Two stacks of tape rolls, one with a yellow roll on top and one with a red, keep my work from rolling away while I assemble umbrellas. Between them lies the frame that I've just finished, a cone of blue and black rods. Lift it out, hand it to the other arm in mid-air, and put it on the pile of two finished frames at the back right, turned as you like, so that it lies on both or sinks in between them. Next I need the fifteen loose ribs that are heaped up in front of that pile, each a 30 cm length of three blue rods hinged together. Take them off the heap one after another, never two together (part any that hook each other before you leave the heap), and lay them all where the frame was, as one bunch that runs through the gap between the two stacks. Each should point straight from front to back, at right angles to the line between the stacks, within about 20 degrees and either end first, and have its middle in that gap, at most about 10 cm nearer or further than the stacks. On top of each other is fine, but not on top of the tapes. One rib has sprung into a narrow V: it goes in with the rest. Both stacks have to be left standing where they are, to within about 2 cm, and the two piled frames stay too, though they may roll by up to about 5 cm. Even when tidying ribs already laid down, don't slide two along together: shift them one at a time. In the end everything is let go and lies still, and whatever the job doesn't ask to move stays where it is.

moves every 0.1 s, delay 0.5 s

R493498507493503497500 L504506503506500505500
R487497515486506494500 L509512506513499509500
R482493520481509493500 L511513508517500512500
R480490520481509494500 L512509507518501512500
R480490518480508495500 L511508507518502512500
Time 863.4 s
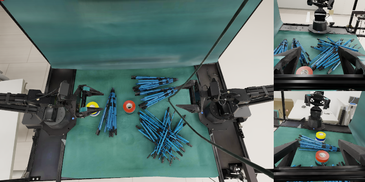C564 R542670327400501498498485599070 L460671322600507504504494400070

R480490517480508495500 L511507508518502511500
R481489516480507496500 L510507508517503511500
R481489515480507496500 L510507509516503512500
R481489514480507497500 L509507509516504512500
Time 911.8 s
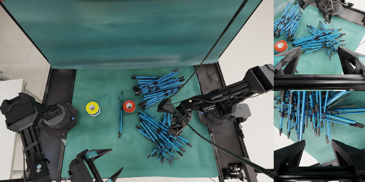C564 R552709296503597475563517576044 L482653260574543551557500418070

R490499482505504494490
R488497477505505493495
R491497483503502496500
R491497487503502497489
R491497488503503497489
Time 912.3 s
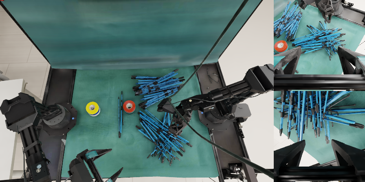C564 R552709296504597476564516575041 L482653260574543551557500418070

R492498486503502497494
R493497487502501497500
R494497489502501498500
R494497490502502498500
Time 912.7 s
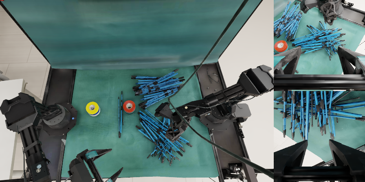C564 R550709290510598480569508572031 L482653260574543551557500418070

R494497489502502498500
R494497489
R495498492
R496498495
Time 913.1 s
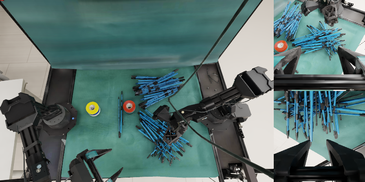C564 R548708287514598483571503570025 L482653260574543551557500418070

R497498496
R497498497
R498498497
R498498497
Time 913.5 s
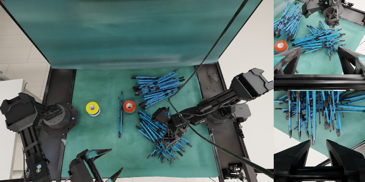C564 R547708284516597484572500569025 L482653260574543551557500418070

R498498497
R499499498
hold
hold
hold
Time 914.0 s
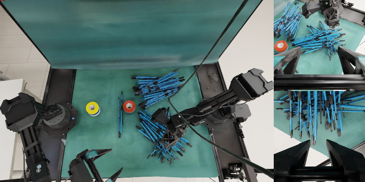C564 R547708284515598484572500569025 L482653260574543551557500418070

hold
hold
hold
R503513495499501499505
